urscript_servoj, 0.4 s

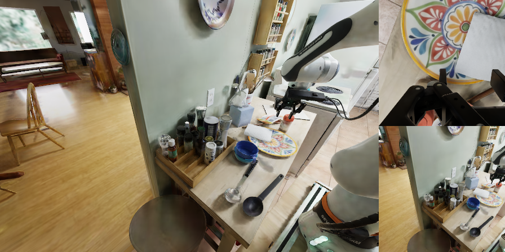R joints -35 -4 -10 -138 2 136 7, 350 -345 167, 3 -1 -100, 81 59 2, 58. Camera 108 482 568, 66 -49 -57, -59 -81 0
servoj([-0.6116, -0.0722, -0.1755, -2.4040, 0.0418, 2.3759, 0.1144])
rq_move(88)

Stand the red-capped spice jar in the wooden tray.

servoj([-0.6772, 0.2032, -0.2533, -2.0646, 0.0934, 2.2686, 0.3786])
rq_move(87)
